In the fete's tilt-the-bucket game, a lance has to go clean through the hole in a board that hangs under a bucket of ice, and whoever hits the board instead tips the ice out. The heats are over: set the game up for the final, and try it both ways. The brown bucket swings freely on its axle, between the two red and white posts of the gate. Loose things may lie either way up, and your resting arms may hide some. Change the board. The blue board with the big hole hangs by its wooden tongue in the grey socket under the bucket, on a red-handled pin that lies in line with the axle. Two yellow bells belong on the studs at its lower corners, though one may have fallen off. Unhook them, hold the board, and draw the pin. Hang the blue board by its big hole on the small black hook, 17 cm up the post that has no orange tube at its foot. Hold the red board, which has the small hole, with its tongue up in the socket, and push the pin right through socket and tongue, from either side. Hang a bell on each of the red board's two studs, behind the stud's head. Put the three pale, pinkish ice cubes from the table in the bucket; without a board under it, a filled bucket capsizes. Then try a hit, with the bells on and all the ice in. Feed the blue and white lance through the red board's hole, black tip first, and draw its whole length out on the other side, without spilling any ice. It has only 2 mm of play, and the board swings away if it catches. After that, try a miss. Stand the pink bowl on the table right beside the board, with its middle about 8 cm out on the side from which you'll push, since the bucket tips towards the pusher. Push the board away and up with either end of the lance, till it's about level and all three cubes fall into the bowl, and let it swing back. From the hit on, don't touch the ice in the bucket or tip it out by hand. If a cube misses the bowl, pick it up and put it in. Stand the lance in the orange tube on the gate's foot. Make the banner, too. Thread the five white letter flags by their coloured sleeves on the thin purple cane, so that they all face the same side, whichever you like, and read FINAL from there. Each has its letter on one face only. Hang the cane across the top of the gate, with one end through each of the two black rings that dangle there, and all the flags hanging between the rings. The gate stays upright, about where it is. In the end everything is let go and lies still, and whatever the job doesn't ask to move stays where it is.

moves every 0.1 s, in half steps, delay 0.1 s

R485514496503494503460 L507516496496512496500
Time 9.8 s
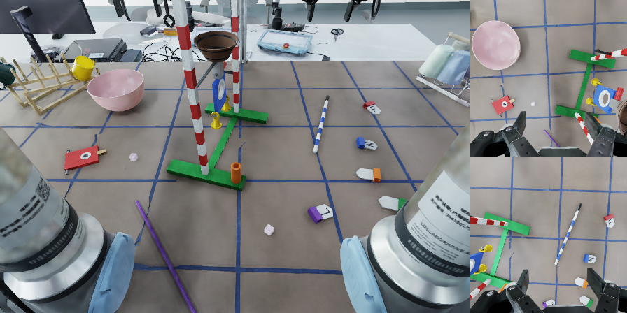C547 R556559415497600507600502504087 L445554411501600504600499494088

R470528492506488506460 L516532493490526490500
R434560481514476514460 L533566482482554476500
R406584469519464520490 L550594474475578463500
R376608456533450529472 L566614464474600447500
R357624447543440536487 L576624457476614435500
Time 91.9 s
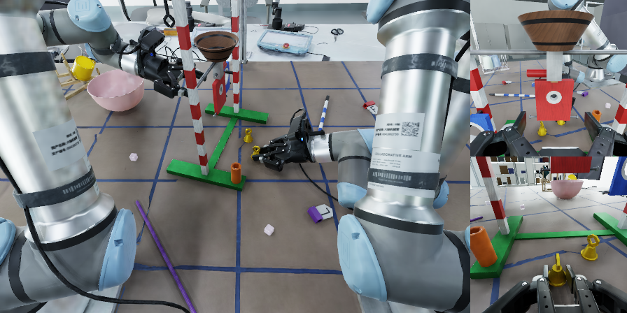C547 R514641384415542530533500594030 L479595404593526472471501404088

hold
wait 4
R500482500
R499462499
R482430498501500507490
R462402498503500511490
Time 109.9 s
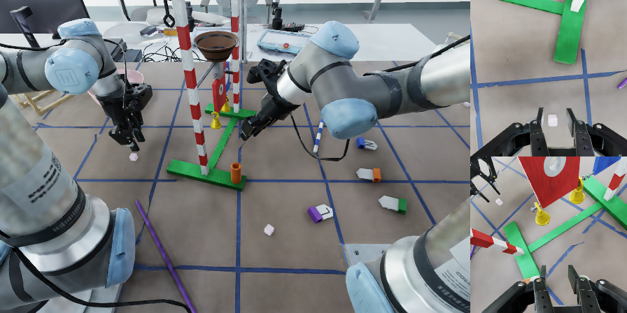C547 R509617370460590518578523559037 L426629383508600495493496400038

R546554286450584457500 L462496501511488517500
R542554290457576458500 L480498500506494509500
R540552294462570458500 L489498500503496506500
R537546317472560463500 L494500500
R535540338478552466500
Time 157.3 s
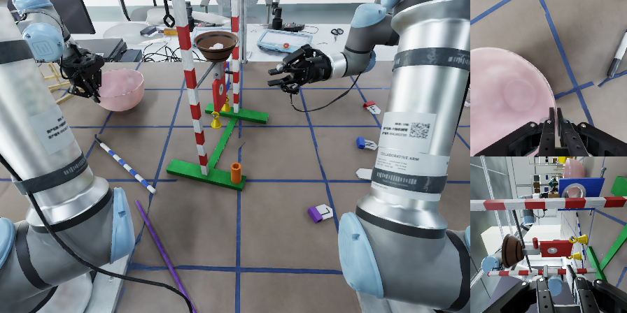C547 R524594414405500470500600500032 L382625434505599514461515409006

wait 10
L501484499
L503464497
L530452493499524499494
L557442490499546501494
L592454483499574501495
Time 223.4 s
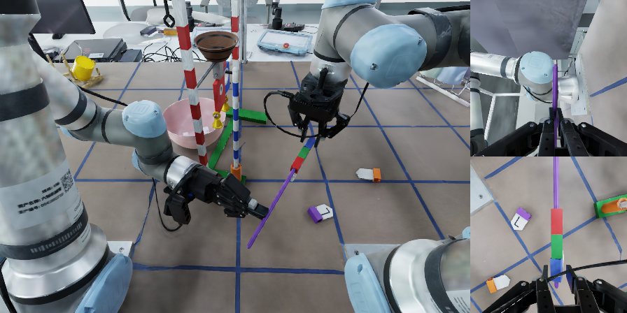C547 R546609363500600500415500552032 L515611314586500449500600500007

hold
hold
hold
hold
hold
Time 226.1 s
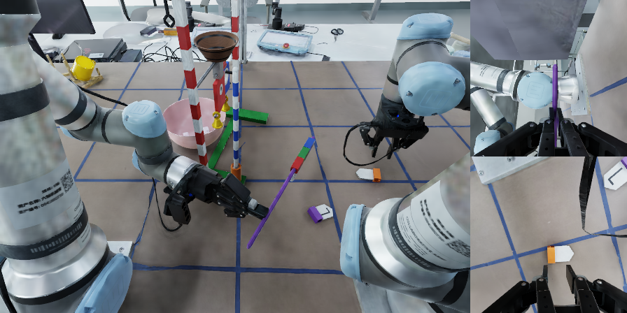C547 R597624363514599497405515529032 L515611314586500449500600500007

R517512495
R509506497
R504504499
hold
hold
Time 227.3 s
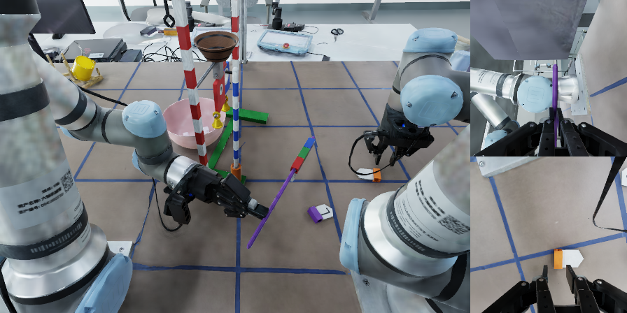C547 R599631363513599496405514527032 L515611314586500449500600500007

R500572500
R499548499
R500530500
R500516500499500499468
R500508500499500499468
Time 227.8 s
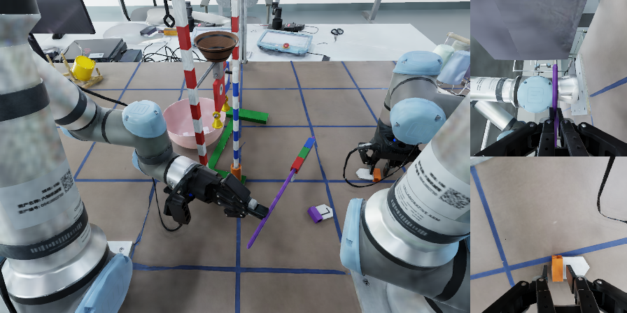C547 R599640363513599496405514528032 L515611314586500449500600500007

R500504500500500500468
hold
R499500501501500499483
R500500500500500500483
R500500500500500500483
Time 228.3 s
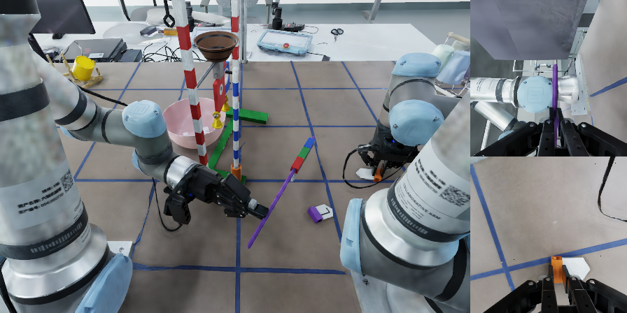C547 R600640363513599496405514528017 L515611314586500449500600500007

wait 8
R497480500
R496460501
R473436521503506503490
R450416540506510503490
R410406562510518507490
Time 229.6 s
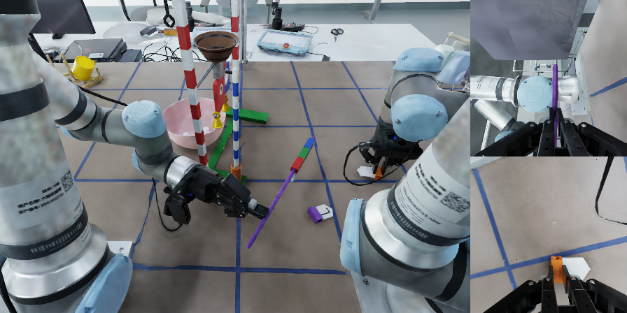C547 R598636364513599496405513529017 L515611314586500449500600500007

R377400580510524510490
R349396582510528513490
R329394579508530514490
R324396565507530516490
R324402551505528514490
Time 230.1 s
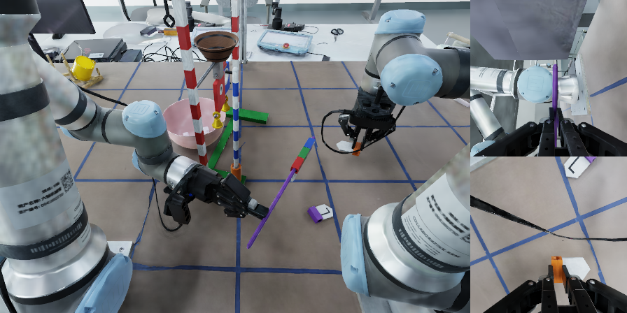C547 R578621375506600499410506542017 L515611314586500449500600500007

R344416531504524513490
R363428513501520510490
R397450494501514507490
R424466479500508506490
R452480479
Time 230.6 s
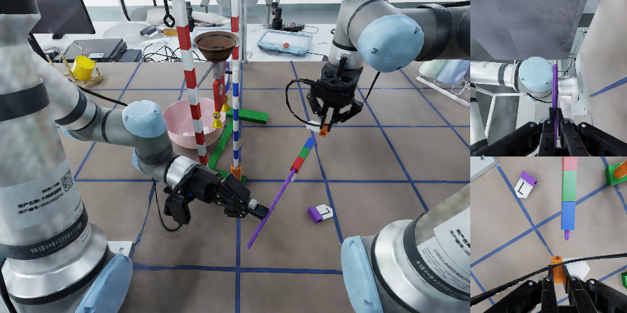C547 R557610378501600500414501552017 L515611314586500449500600500007

R472488483
R485492490
R492496494
R496498496
R497498497
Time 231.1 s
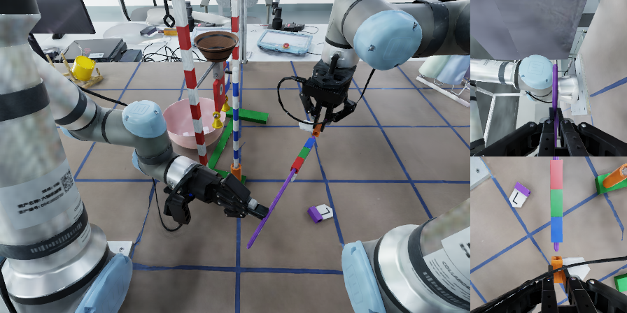C547 R554609376500600500415500552017 L515611314586500449500600500007

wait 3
R496498493
R492498486
R489500480
R486500477
R481500469
R475500460
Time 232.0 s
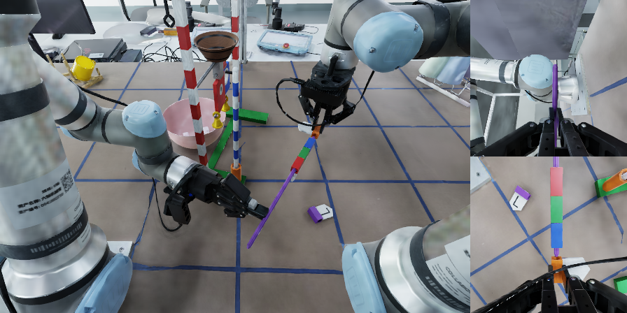C547 R553609374500600500415500552017 L515611314586500449500600500007

R468500447
R463500439
R464500440
R467500446
R477500461
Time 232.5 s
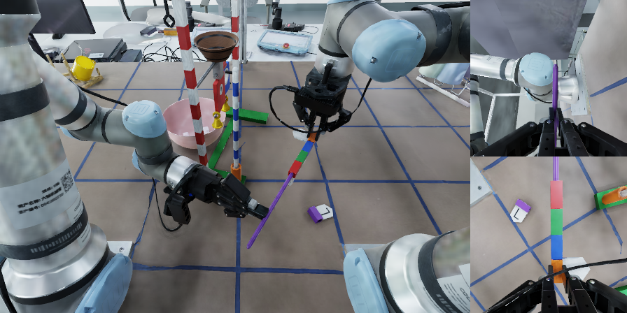C547 R548609366500600500415500552017 L515611314586500449500600500007

R485500476
R492500486501500499515
R496500493501500499515
R499500496500500500515
R500500500500500500515
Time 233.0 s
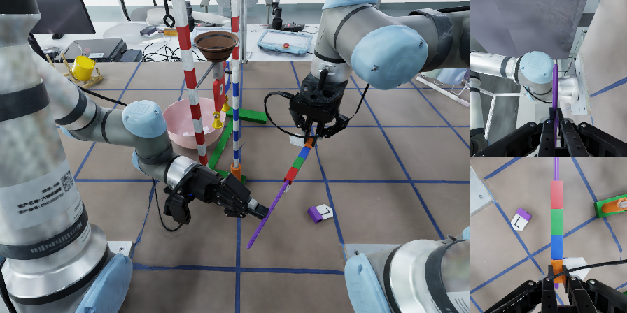C547 R546609363500600500415500552023 L515611314586500449500600500007

R501500501500500500509
hold
hold
hold
hold
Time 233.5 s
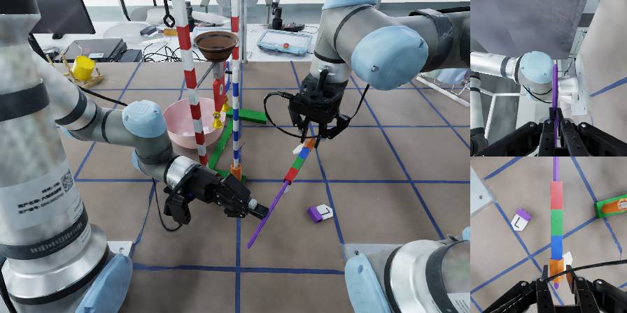C547 R546609362500600500415500552032 L515611314586500449500600500007

hold
hold
hold
hold
hold
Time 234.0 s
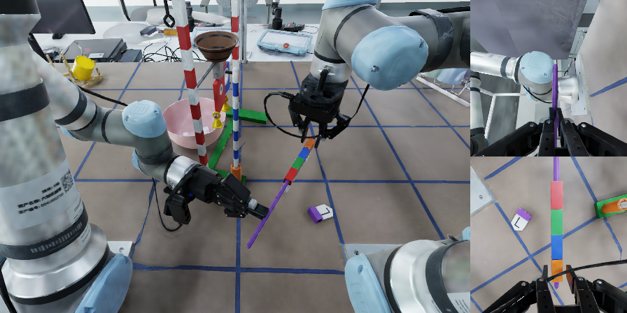C547 R546609363500600500415500552032 L515611314586500449500600500007

hold
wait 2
R500480500
R500460497
R510444470503480500500
R522434442506464500500
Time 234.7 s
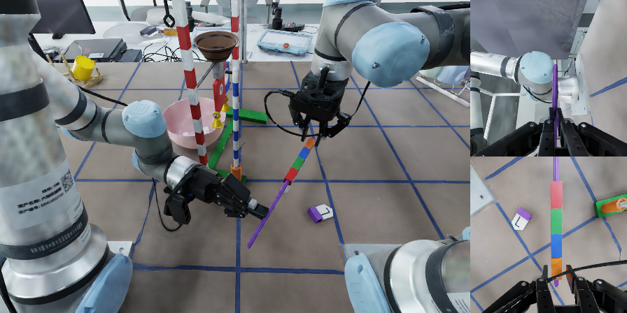C547 R546607362500600500415500552032 L515611314586500449500600500007

R536470399499430499500
R546508364490402498500
R536564353493386504500
R521608355496378513500
R502626378498390521500
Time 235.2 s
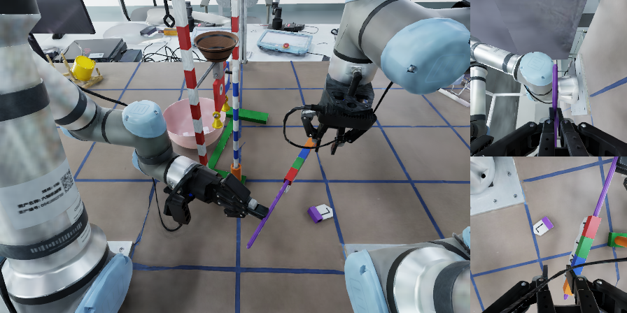C547 R551606346500600499401500511032 L515611314586500449500600500007

R489632399501404527500
R486610425500426525500
R485588445498444521500
R489558463500464514500
R492536477500478508500
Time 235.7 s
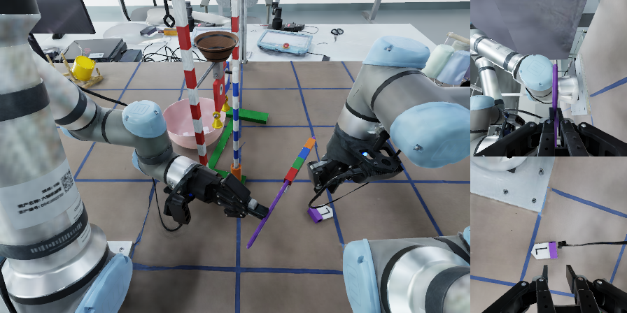C547 R550623333489599496406488469032 L515611314586500449500600500007

R496520487500488506500
R497510491500494503500
R499504496
R499502496
hold
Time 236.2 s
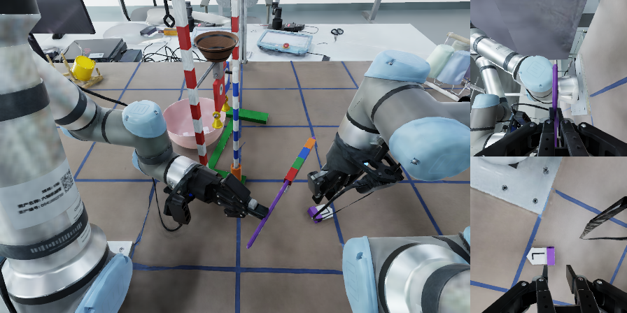C547 R550625332487599495408486464032 L515611314586500449500600500007

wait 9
R501524501
R500548503
R500572503500498500500
R500590503
R501584501
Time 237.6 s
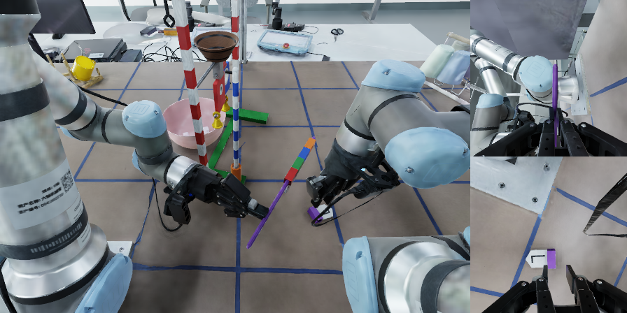C547 R549631332487599495408486464032 L515611314586500449500600500007

R500572500
R501548499
R501530499
R500516500500498500468
R501508501500498500468
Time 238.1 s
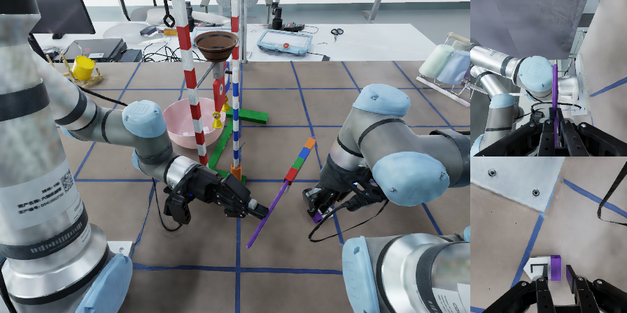C547 R549640332487599495408486463032 L515611314586500449500600500007

R501504501500500500468
hold
R501502501500500500483
R501500499500500500483
R501500499500500500483
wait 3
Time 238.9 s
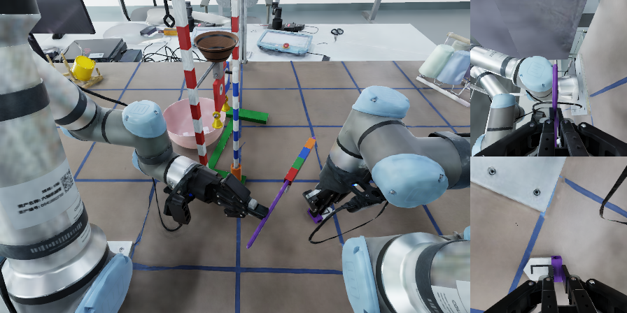C547 R549640332487599495408486462017 L515611314586500449500600500007

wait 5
R500482503
R500464503
R514436523500510494490
R526416541503520489490
R547402574507540482490
R565394601510556476490
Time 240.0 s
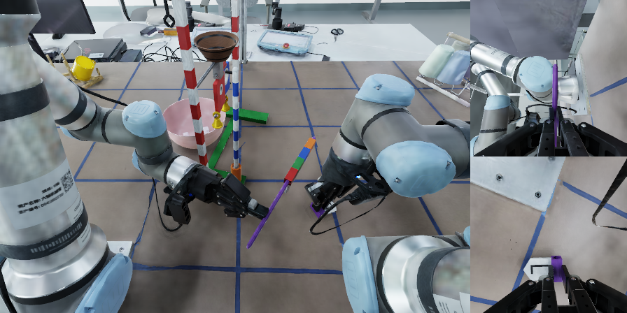C547 R551633335489599496406488467017 L515611314586500449500600500007

R573392630513572476490
R575394650515582475490
R564400667510588482490
R554404676507592487490
R520420673501592496490
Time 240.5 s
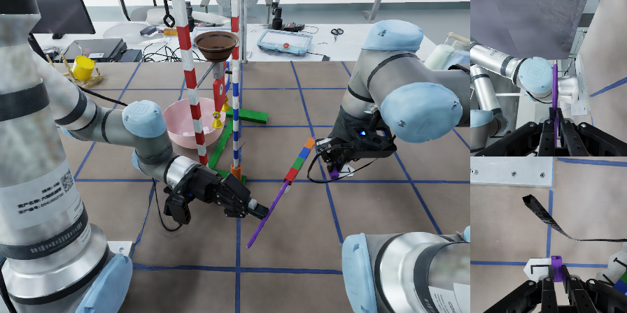C547 R562617356501600503400501506017 L515611314586500449500600500007

R492434667496590501490
R463454631494580506490
R442472598494568506490
R443484553496548504490
R447492518497530503490
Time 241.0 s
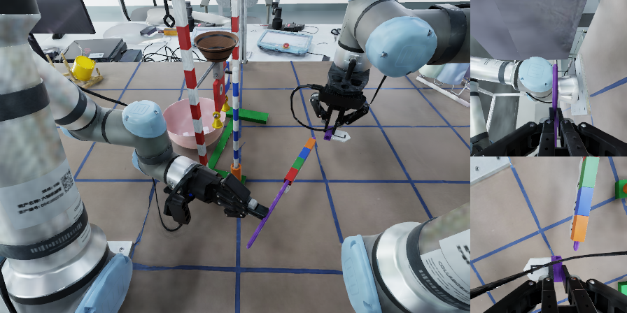C547 R559609376501600501411501547017 L515611314586500449500600500007

R465496501499516501490
R476498495499508501490
R487500496
R493500498
R496500499
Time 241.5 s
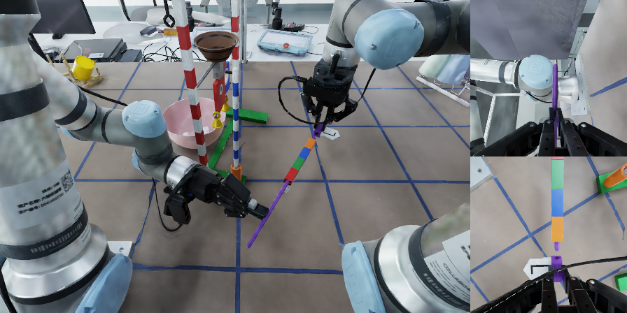C547 R555609376501600500415500553017 L515611314586500449500600500007

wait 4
R494500494
R490500487
R488500481
R486500477
R479500464
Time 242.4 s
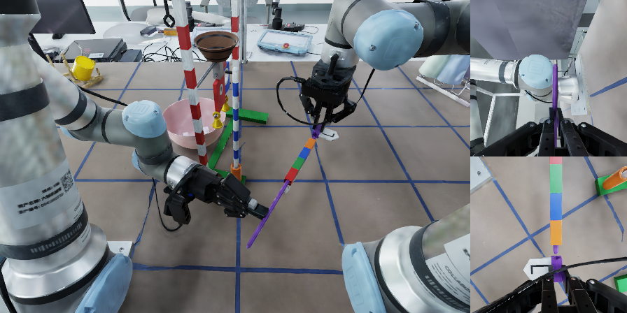C547 R553609375500600500415500553017 L515611314586500449500600500007

R472500454
R467500443
R461500434
R459500429
R456500426
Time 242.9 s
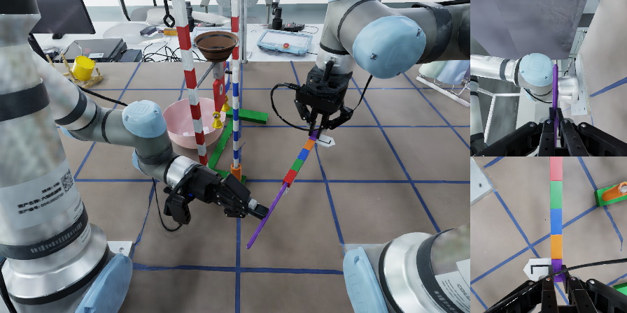C547 R549608367500600500415500553017 L515611314586500449500600500007

R456500426
R455502424
R460502433
R464502440
R475500457
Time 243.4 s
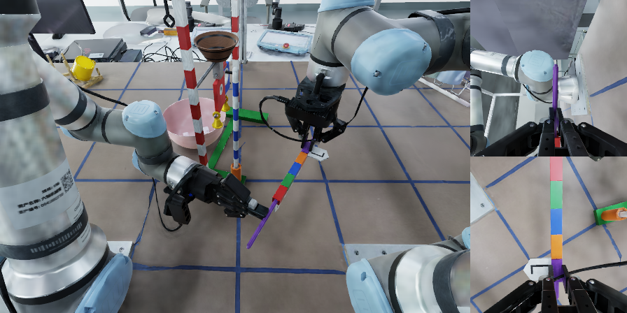C547 R542609356500600500415500553017 L515611314586500449500600500007

R485500473
R493500484500500500515
R497500491500500500515
R499500496500500500515
R500500497500500500515
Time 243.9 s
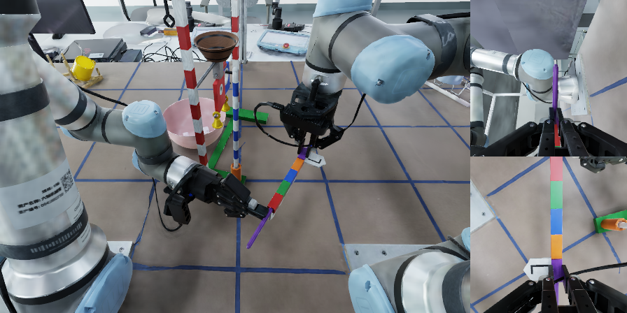C547 R540608353500600500415500553023 L515611314586500449500600500007

R500500497500500500509
hold
hold
hold
hold
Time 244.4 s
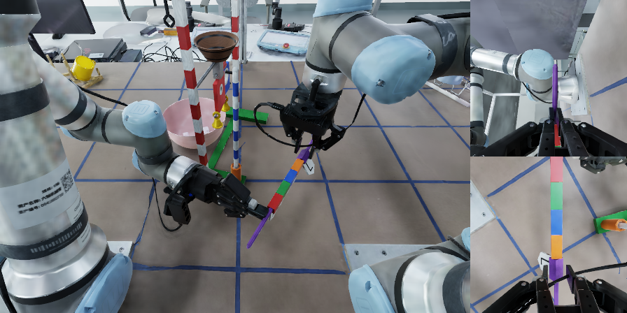C547 R540608353500600500415500553032 L515611314586500449500600500007

hold
hold
hold
hold
hold
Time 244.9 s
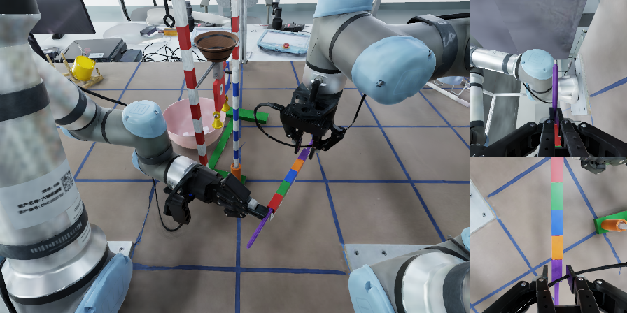C547 R540609353500600500415500553032 L515611314586500449500600500007

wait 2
R500482503 L480494503503508500493
R500464503 L462486504504514501493
R487438518506488506500 L419476506508528503493
R473418532511476511500 L384466509511540506493
R450394557522456520500 L353460509514550509493
R431376578532440527500 L333456509517556512493
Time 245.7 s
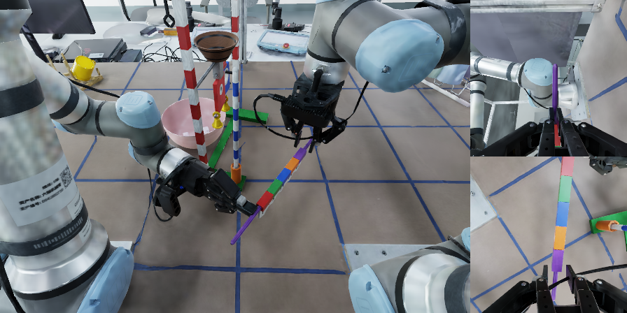C547 R538601355497600503412496547032 L505608315579503438499600503007

R416358592542426532500 L322452508518558513493
R406346602548418535500 L317448507517558514493
R402338606553412535500 L316438508517558514493
R399334609557408536500 L319430508515560513493
R399332612562404535500 L324418511515558510493
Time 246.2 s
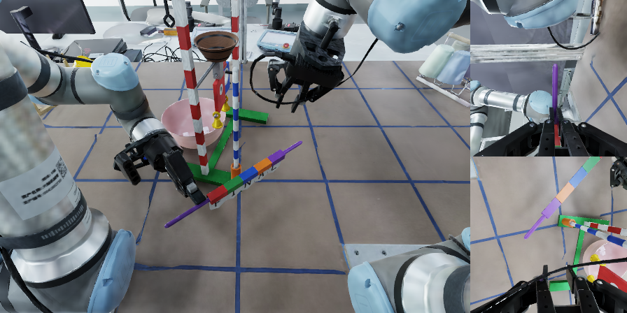C547 R525580369475595519404474506032 L479600316556514418495599513007

R399332612566402534500 L329410516514558509493
R399334612570402529500 L337398521514556506493
R399334612576402527500 L343390524513552504493
R398334610580406525500 L350384529513548502493
R398334610583408525500 L354378530513542502493
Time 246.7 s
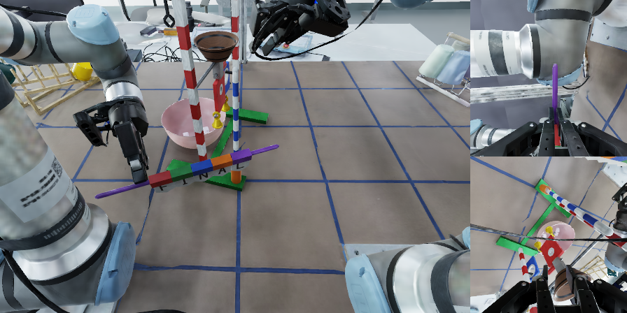C547 R509555386447579530421467448032 L454586318530522407497598522007

R399340609583414525500 L358376534514532500493
R401344607583418528500 L359376536514524500493
R414362598575430528500 L358380537518510502493
R425378589567438529500 L354386539520496503493
R444404571555452525500 L352398543525470509493
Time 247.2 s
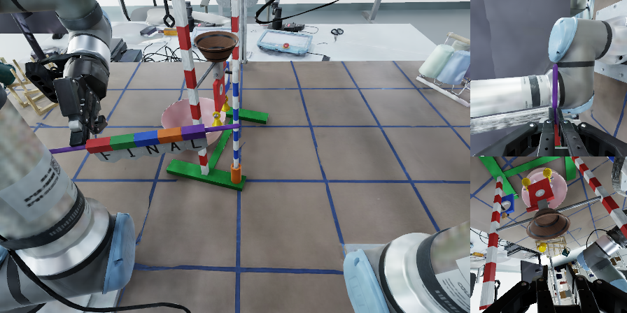C547 R494532401424557531455488411032 L432568324517529406500596529007

R458428554542464520500 L349410546528448515493
R474452536528476515500 L375430560529422519493
R485472522517486509500 L398446573528404520493
R493484513510492504500 L455456600521398516493
R497492508 L501460624515398510493
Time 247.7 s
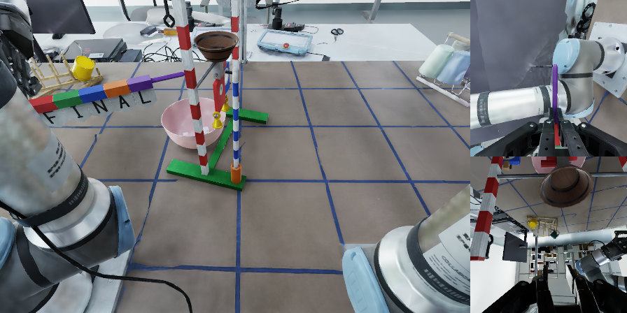C547 R489524408415545527470501405032 L414556333545544422480590539007

R500496506 L549460637507414502493
R501498504 L581456641503428494493
L607452636496444487493
L625450629493456484493
L638446617489466483493
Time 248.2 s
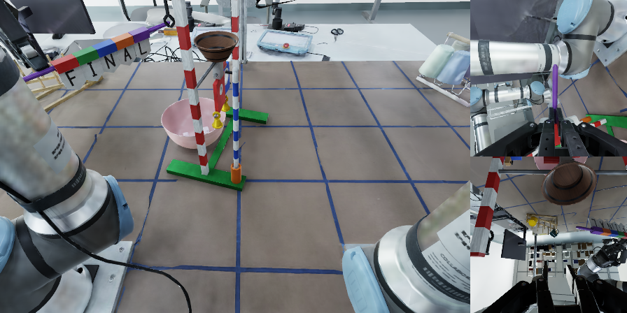C547 R489523408414544527471502404032 L424550353572545447467589530007

L647446608488472481493
L654444599485478481493
L658444592483480480493
L656446580482484481493
L652450570482486484493
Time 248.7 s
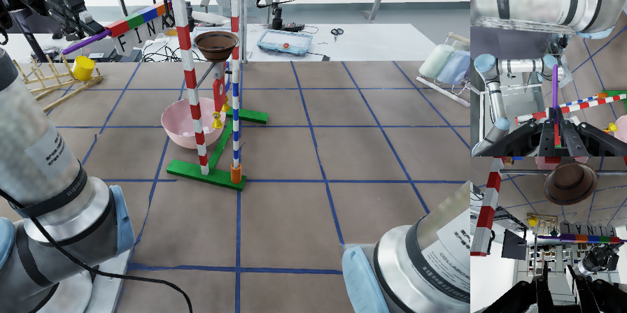C547 R489523408414544527471502404032 L446542369582534454472594520007

L636464549485482487493
L621478530489480491493
L599492513492478494493
L579502501496478496493
L554504498499484499493
